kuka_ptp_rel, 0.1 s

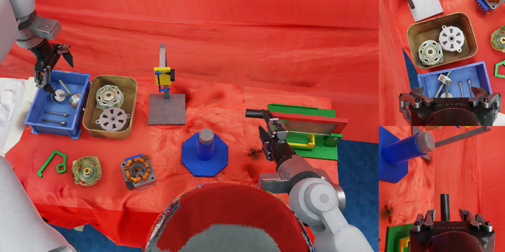R joints -71 57 4 124 -59 -21 -36, 501 -104 152, 85 32 -42, 44 0 90, 50. L joints 144 47 -66 -47 -41 -22 70, 575 445 126, -4 -17 -98, -97 22 0, 101. Camera -33 21 1107, 46 5 -89, 12 -99 0

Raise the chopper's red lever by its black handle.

R: PTP_REL {A1 0.85, A2 0.64, A3 -0.42, A4 -1.24, A5 -0.07, A6 0.32, A7 0.19}
R: GRIP(49.1)
L: GRIP(101.4)
